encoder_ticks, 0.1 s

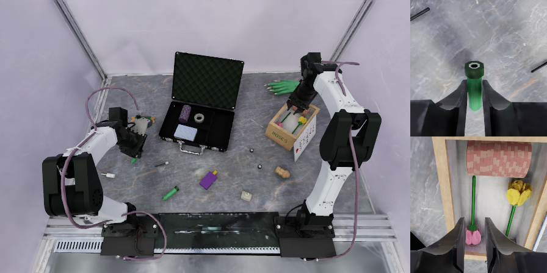R joints -2 116 102 -59 8 38, 435 -318 122, 30 -14 -94, -64 -77 -9, 22. L joints 5 86 50 -37 10 30, 275 317 41, 29 -15 -95, -45 -89 0, 16. Camera -112 15 859, 49 3 -87, 1 -100 -3
2029,3363,3209,1382,2135,2477,22,2104,3031,2613,1628,2158,2392,16

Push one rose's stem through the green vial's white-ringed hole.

2039,3350,3202,1358,2108,2489,22,2104,3031,2613,1628,2158,2392,0
